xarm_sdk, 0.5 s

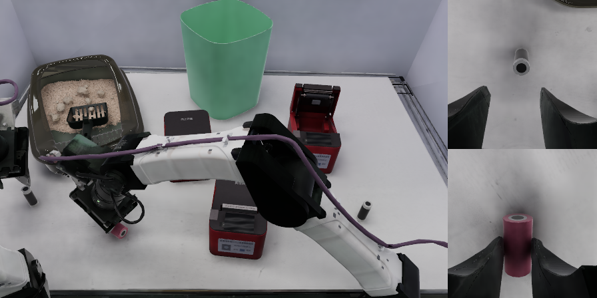R 191 216 30, 27 41 -87, 82 -57 -1, 27. L 245 409 99, 45 8 -89, 16 -99 -1, 46. Camera -243 3 699, 69 -2 -72, -1 -100 2
right.set_servo_cartesian([191.3, 216.3, 30.5, -179.2, -29.8, 55.0])
right.set_gripper_position(249)
left.set_servo_cartesian([244.5, 409.0, 99.0, -179.5, -27.4, 8.9])
left.set_gripper_position(425)

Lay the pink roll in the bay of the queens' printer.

right.set_servo_cartesian([200.9, 183.6, 99.7, -180.4, -28.4, 58.5])
right.set_gripper_position(0)
left.set_servo_cartesian([244.6, 409.1, 99.0, -179.5, -27.5, 8.9])
left.set_gripper_position(426)
